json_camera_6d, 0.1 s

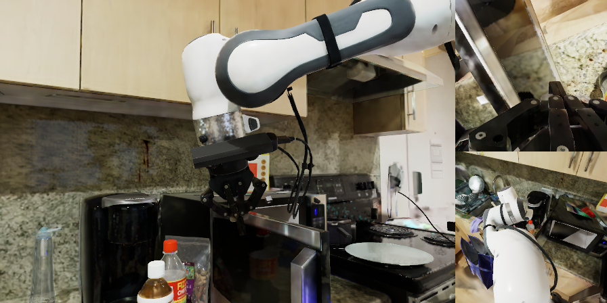R 26 144 556, 21 97 15, -97 23 -10, 0. Camera 390, -1 -100 5
{"arm": {"position": [0.026, 0.144, 0.556], "rotation": [0.129, 0.128, -0.983, -0.969, 0.226, -0.097], "gripper": 0.000}}

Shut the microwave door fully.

{"arm": {"position": [0.027, 0.152, 0.563], "rotation": [0.132, 0.145, -0.981, -0.967, 0.235, -0.095], "gripper": 0.000}}
